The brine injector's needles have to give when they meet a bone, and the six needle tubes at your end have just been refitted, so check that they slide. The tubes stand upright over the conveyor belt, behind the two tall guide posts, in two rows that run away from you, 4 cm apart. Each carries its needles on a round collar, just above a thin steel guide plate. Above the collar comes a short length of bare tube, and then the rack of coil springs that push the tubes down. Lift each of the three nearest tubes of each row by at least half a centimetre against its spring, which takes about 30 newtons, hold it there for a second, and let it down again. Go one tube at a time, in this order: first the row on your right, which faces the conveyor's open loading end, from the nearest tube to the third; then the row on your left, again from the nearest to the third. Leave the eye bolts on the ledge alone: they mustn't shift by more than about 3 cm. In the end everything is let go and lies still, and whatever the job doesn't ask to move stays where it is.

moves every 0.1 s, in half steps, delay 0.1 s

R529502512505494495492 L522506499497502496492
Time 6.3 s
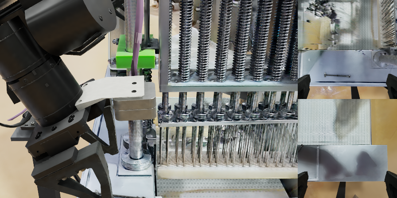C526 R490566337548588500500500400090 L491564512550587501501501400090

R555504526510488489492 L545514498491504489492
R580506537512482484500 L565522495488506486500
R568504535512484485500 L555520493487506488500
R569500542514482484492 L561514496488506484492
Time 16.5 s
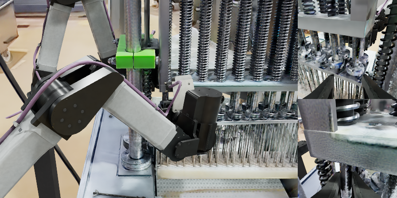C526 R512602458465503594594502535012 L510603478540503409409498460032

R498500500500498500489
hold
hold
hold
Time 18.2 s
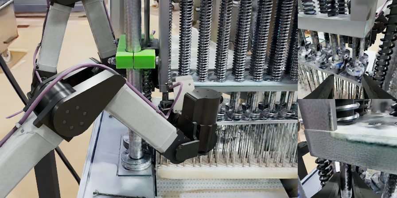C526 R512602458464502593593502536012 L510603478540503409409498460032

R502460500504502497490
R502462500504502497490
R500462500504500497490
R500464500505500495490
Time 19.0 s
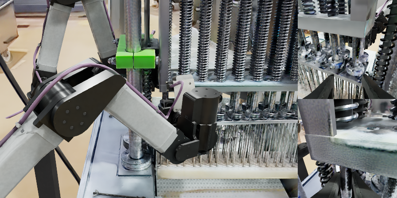C526 R512601458464501593593503536013 L510603478540503409409498460032

R500468500505500495490
R500468500505500495490
R500470500505500495490
R500472500505500495490
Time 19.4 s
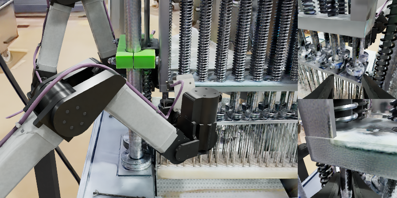C526 R512601458464501593593504536013 L510603478540503409409498460032

R500472500505500493490
R500472500503500492490
R500472500505500493490
R500472500503500492490
R500472500503500492490
R500474500503500492490
R500474500503500492490
R500474500503500492490
R500474500503500492490
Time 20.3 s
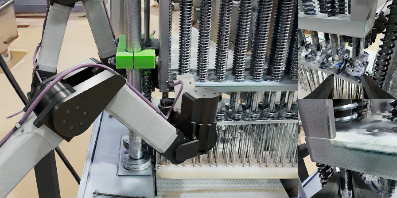C526 R512601458464501593593504536013 L510603478540503409409498460032

R500474500505500493490
R500474500505500493490
R500474500505500493490
R500474500505500495490
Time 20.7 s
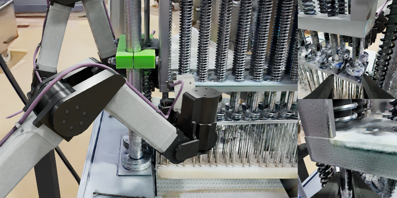C526 R512601458464501593593504536013 L510603478540503409409498460032

R500476500505500495490
R500476500505500495490
R500476500505500495490
R500476500505500495490
R500476500505500495490
R500476500505500495490
R500478500505500495490
R500476500505500495490
R500478500505500495490
R500478500505500495490
R500452500510500485490
R498424500517500478490
R496408497522500471490
R496394497525500465490
R496396497525500465490
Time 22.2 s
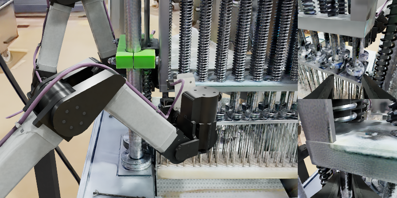C526 R512600458464501593593505536013 L510603478540503409409498460032

R496398497525500465490
R496414497520500468490
R496426499518500472490
R498434500517500476490
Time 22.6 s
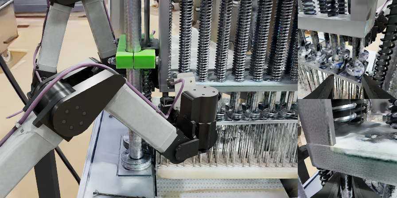C526 R512600458464500593593505536013 L510603478540503409409498460032

R498440500515500478490
R498446500513500480490
R500452500513500482490
R500458500510500483490
R500464500510500487490
R500468500508500487490
R500468500508500487490
R500468500508500487490
R500466500508500487490
R500466500508500487490
R500466500508500487490
R500466500510500487490
R500466500510500487490
R500466500508500487490
R500466500508500487490
R500466500510500487490
R500466500510500487490
R500466500510500487490
R500466500510500487490
R500484500506500489490
R500500500501500492490
R500512500499500494490
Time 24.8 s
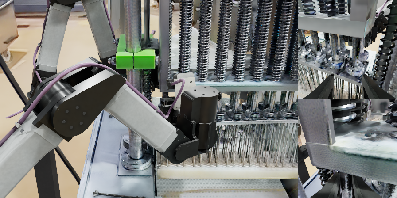C526 R512600458464501593593505536013 L510603478540503409409498460032

R500518500
R500516500
R498522500499500496490
R498526500
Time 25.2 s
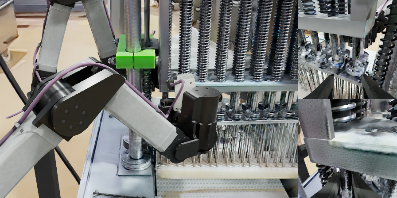C526 R512601458464501593593505536013 L510603478540503409409498460032

R498532500497500496490
R498538500497498496490
R496544499495498495490
R496548499
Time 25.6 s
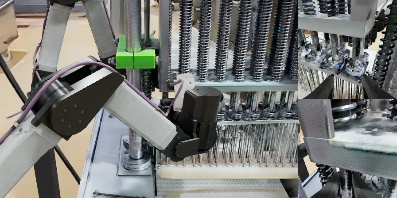C526 R512601458465503593593505535013 L510603478540503409409498460032

R498546500
R498546500
R498546500
R498544500
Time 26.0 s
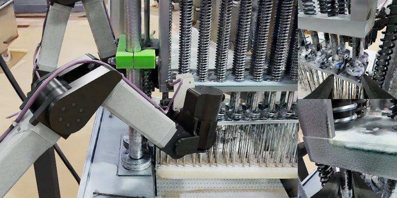C526 R512601458465504594594505535013 L510603478540503409409498460032

R498544500
R498544500
R498542500
R498540500
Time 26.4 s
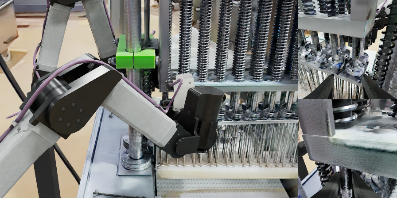C526 R512602458465504593594504535013 L510603478540503409409498460032

R498538500
R498538500
R498536500
R498536500
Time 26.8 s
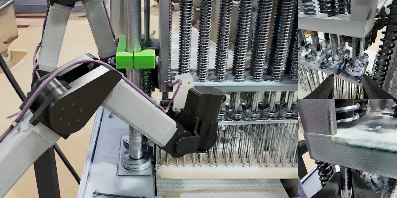C526 R512602458465504593594502535012 L510603478540503409409498460032

R498534500
R498532500
R498532500
R498532500
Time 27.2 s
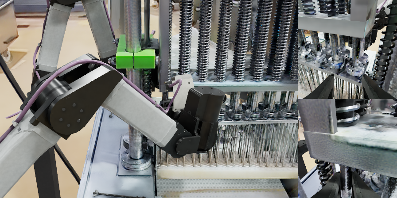C526 R512602458464504593593502536012 L510603478540503409409498460032

R498532498
R498530500
R498530500497502506490
R498530500497502506490
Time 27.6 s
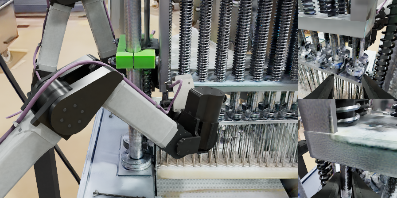C526 R512602458464504593593502536012 L510603478540503409409498460032

R498530500496502503490
R498528498496502503490
R498528498496502503490
R496528497496502503490
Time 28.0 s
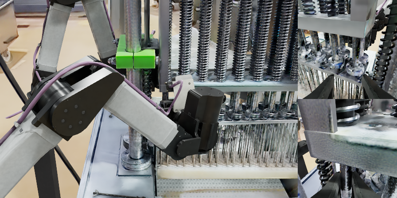C526 R512602458463503593593502537012 L510603478540503409409498460032

R496528497496502503490
R496526497496502503490
R496526497496502503490
R496526497496502503490
R496526497496502503490
R496526497496502503490
R496526497496502503490
R496526497496502503490
R498514498497502504490
R498500500
R498500500499502504521
R498502498499502504521
R498502498499502506517
R501510494492502517500
R503514490489502523500
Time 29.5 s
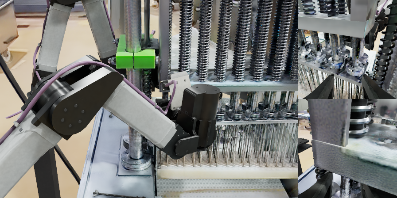C526 R511600459463502593593491537032 L510603478540503409409498460032

R504516488489502525500
R513514465489506525500
R522512442491512523500
R538500430494516517500
